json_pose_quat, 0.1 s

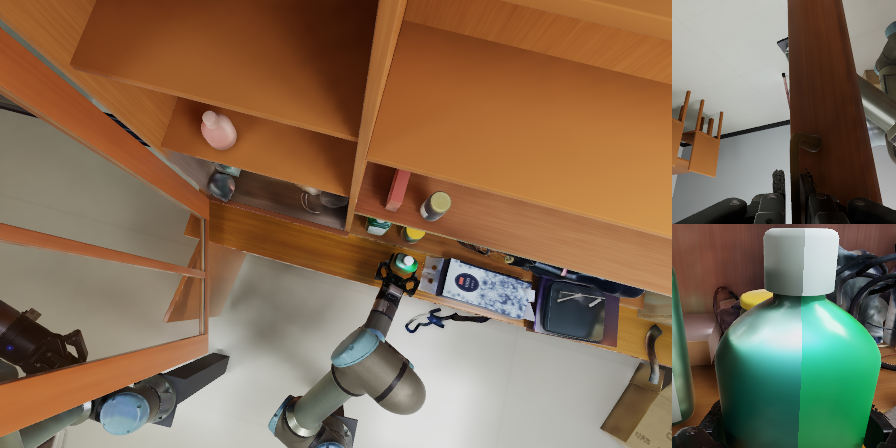R 631 -427 491, 92 -23 -32, -25 -97 0, 84. L 197 212 1062, -42 -74 -53, 87 -50 0, 12. Camera 444 -223 1919, 18 4 -98, 22 -98 0
{"right": {"position": [0.631, -0.427, 0.491], "rotation": [0.073, 0.807, -0.100, 0.578], "gripper": 0.084}, "left": {"position": [0.197, 0.212, 1.062], "rotation": [0.245, 0.757, 0.439, -0.417], "gripper": 0.012}}

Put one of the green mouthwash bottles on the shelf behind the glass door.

{"right": {"position": [0.632, -0.427, 0.490], "rotation": [0.075, 0.808, -0.101, 0.576], "gripper": 0.044}, "left": {"position": [0.197, 0.212, 1.063]}}
